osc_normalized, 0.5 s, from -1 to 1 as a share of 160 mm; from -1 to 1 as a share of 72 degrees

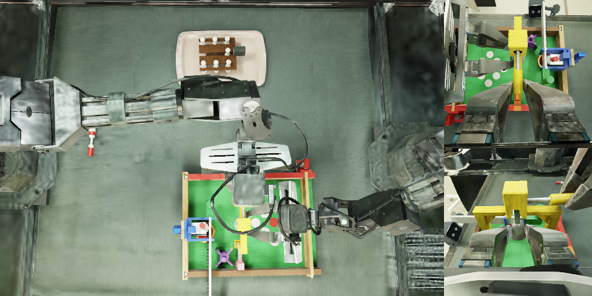R -133 -63 124, -5 91 -41, 100 4 -3, 21. L -74 -55 177, -58 0 -81, -2 100 1, 11. Camera -116 -4 858, 18 -2 -98, 0 -100 2

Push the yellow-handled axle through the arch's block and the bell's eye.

[-0.007, -0.001, 0.001, 0.000, 0.000, 0.000, 1.00, -0.074, 0.006, 0.004, -0.006, 0.000, -0.009, 1.00]
